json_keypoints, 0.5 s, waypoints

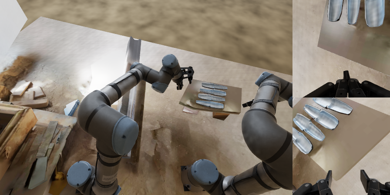R 367 -635 238, 18 47 -86, 43 -83 -36, 59. L 525 -260 231, 22 -41 -89, -96 9 -28, 1. Camera -151 9 1063, 57 -3 -82, -2 -100 3
{"right": {"points": [344.6, -691.4, 341.6, 349.3, -602.2, 252.2, 383.8, -667.8, 223.8]}, "left": {"points": [498.7, -211.1, 337.2, 515.0, -259.2, 228.0, 534.7, -261.0, 233.7]}}

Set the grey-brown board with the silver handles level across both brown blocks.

{"right": {"points": [343.3, -694.0, 348.5, 347.9, -604.8, 259.1, 382.3, -670.7, 230.5]}, "left": {"points": [499.2, -208.6, 344.8, 515.4, -256.5, 235.5, 535.7, -258.2, 241.3]}}
